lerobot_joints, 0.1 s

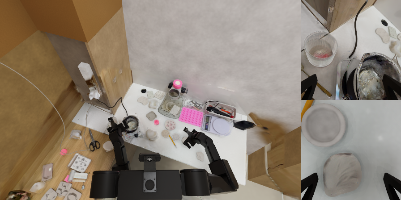R joints -6 43 12 -92 -41 38 63, 371 -311 29, 30 30 -91, 74 -67 3, 99. L joints 8 7 8 114 6 16 -69, 451 221 148, 79 0 -61, 28 -88 37, 99. Camera -99 7 1268, 57 -2 -82, -2 -100 1
{"right_j1.pos": -6.2, "right_j2.pos": 43.1, "right_j3.pos": 12.3, "right_j4.pos": -91.9, "right_j5.pos": -40.7, "right_j6.pos": 38.1, "right_j7.pos": 62.7, "right_grip.pos": 99, "left_j1.pos": 8.4, "left_j2.pos": 7.5, "left_j3.pos": 8.1, "left_j4.pos": 113.7, "left_j5.pos": 6.2, "left_j6.pos": 15.8, "left_j7.pos": -68.5, "left_grip.pos": 99}

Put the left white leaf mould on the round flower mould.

{"right_j1.pos": -5.7, "right_j2.pos": 42.1, "right_j3.pos": 13.0, "right_j4.pos": -91.1, "right_j5.pos": -40.0, "right_j6.pos": 38.2, "right_j7.pos": 62.0, "right_grip.pos": 99, "left_j1.pos": 8.0, "left_j2.pos": 7.6, "left_j3.pos": 8.0, "left_j4.pos": 113.6, "left_j5.pos": 6.2, "left_j6.pos": 15.7, "left_j7.pos": -68.1, "left_grip.pos": 99}
